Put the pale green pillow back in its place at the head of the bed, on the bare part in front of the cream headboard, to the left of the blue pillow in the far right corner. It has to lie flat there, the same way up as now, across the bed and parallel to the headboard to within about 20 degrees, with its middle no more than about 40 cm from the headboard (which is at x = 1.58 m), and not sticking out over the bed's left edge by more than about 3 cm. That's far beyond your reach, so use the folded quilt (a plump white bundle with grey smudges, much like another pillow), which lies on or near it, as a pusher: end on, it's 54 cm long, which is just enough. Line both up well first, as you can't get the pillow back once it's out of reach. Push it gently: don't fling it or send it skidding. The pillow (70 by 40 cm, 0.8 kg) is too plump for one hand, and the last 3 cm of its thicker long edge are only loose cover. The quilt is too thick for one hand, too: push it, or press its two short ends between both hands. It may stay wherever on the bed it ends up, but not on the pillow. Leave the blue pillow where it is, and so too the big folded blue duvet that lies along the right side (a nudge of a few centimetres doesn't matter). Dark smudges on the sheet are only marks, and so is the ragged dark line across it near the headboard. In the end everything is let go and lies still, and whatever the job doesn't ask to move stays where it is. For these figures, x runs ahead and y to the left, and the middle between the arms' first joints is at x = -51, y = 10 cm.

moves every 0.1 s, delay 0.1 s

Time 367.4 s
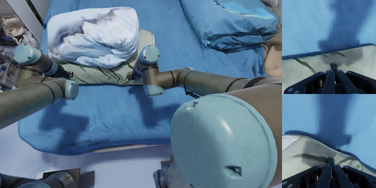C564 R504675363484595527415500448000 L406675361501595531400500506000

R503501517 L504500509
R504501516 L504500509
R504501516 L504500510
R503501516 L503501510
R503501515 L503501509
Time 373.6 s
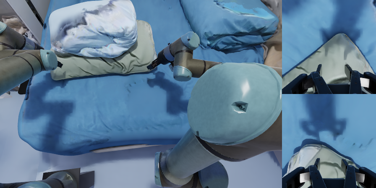C564 R528665381459587526434491426054 L393660374518594529412502547058

R510495508502494504517 L490494509500507500515
R510496509502494504517 L490494510501507500515
R510496510502494504516 L489493510501508499514
R510496510502494504500 L488494510501508499500
R509496509502494504500 L489494509500507499500
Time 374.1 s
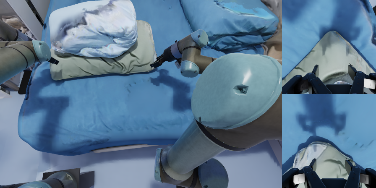C564 R533663385451584525442489420071 L388657378521594527418502557073

R508497510502494504516 L490495510500507500514
R507498511503494505516 L490494511500507500514
R508498513503494505515 L490494512501508500512
R508498513502494505500 L489494511501508499500
R507498512502494504500 L490495510501508499500
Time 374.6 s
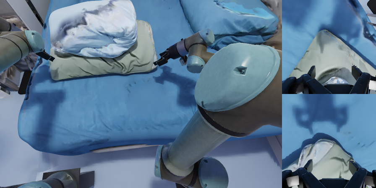C564 R537662390443579522450488414086 L384655383525594525425502567087

R506499512502494504500 L490495511500507499500
R506499513502494504500 L490495512500507500500
R506500514502494504500 L490495512500507500500
R505500514502495504500 L490495512501508500500
R505500513502495504500 L491495512501508499500
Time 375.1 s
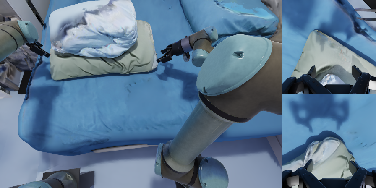C564 R540662396436574519460488409086 L379652388529593522434503575087

R504500514502495504500 L491495512501508499500
R504500514502494504500 L492495513500507499500
R503501514502494503500 L492495513500507500500
R504501514502494503500 L491495514500508500500
R503502514502495503500 L492496512501508500500
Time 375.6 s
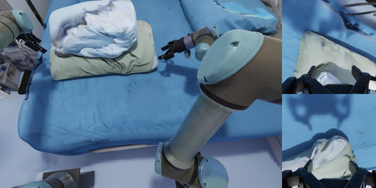C564 R541662402430570515469489406086 L375650394532593519444503582087

R503502514502495504500 L493496513501507499500
R502502514502495504500 L494496513501507499500
R502502514502495504500 L494496515500508499500
R502502515502495504500 L494496515500508500500
R502502513502495503500 L495497513500507500500
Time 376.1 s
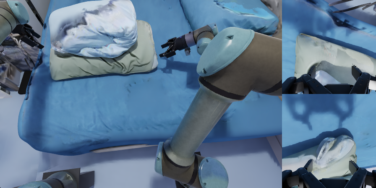C564 R543663408425565511477490403086 L372648400535592516454502589087

R502502513502495503500 L496497513501507500500
R501502513501495503500 L497497514501508499500
R501502515501495504500 L497497516501508499500
R501502515502495504500 L497497516500508499500
R501503513502496503500 L497498514500507500500
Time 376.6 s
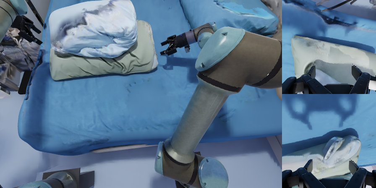C564 R544664414421561506485491401086 L371647407538592512465502594087

R501503513502496503500 L499498514500507500500
R500503513501495503500 L501499514501507500500
R500503514502495504500 L503499515501507500500
R500503512502495503500 L503499514501507499500
R499502511502496503500 L503499512500506499500
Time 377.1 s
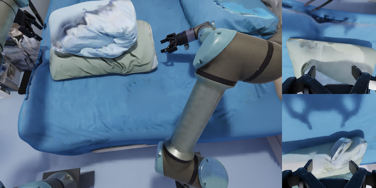C564 R544666420417556502493493400086 L371646413539592508476501597087

R499502510501496502500 L502500511500505499500
R498501507 L501500507500503500500
R499501506501498502500 L502500507500503500500
R499501506501498502500 L503500506500503500500
R499502507501497502500 L504501508500503500500
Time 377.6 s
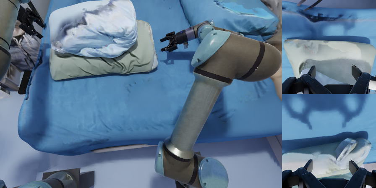C564 R544667424416554499498495400086 L372646417540591506483501598087

R500501507 L503501507500503500500
R499501506501498501500 L503500506
R499501505501498501500 L502500505501503500500
R498502504501497502500 L502500505
R498501504 L502500505
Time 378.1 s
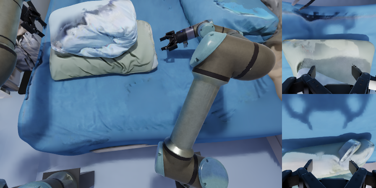C564 R545667427414552497501496400086 L373646420540591505487501599087

R499501504 L503500504500501500500
R499500504500499501500 L502500504500502500500
R499500503 L502500504
R499500503501498501500 L501500503
R498501502 L502500502500501500500
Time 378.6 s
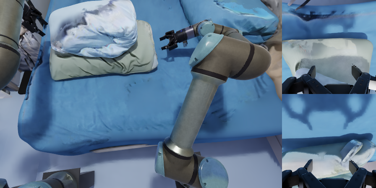C564 R545668428414550495503496400086 L374646422541591504489500599087

R498501503 L501500503
R498501502 L502501503500502500500
R499500503500499501500 L501501503
R499500502 L502500502
R499500503 L501500503
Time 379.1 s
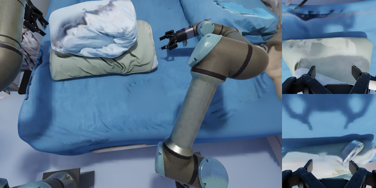C564 R545668430413550494505497400086 L374647423541591503491500600087

R499501502501499501500 L501500503500501500500
R499501503 L501500503
R499500503 L502500502500502500500
R499500502500499500500 L502500502
hold
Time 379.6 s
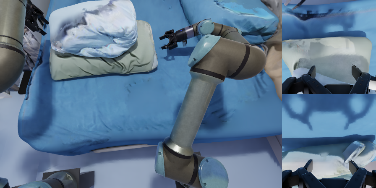C564 R545668431413549494506498400086 L375646424541591503492500600087

hold
hold
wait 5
R497501500 L505502500
R494503500 L511503501
R492504499 L516504501
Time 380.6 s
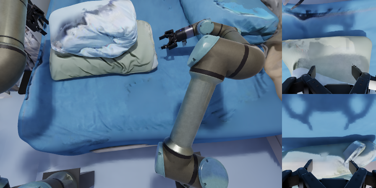C564 R544669431413549493507498400086 L376647425541591502493501600087

R492504499 L516501502
R492504499 L516502502
R493502499 L512500502
R495502499 L510499501
R496501499 L509498500
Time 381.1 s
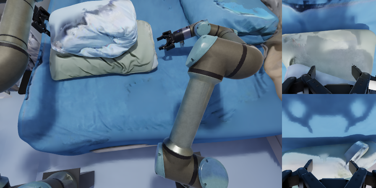C564 R541671430413549493507498400086 L382649425541591502493501600087

R496500500 L514497501
R497500499 L516497501
R497500500 L518497502
L512497501
R499498500 L512497501
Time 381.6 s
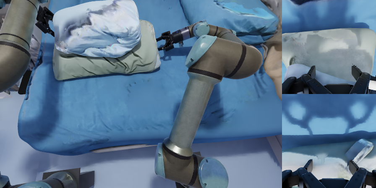C564 R539672430413549493507498400086 L388649426541591502493501600087

L513497501
L518497501
L518497502
L518497501
L518497502
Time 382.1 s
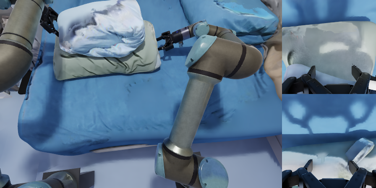C564 R539671430413549493507498400086 L394649426541591502493501600087

L518497501
L512498501
L512498501
L513498501
L518497501
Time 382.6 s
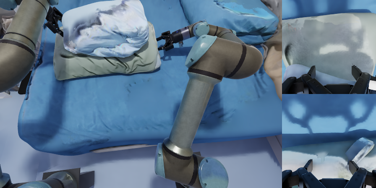C564 R539671430413549493507498400086 L400649427541591502493501600087

L518497501
L518497501
L517497501
L517497501
L512498501
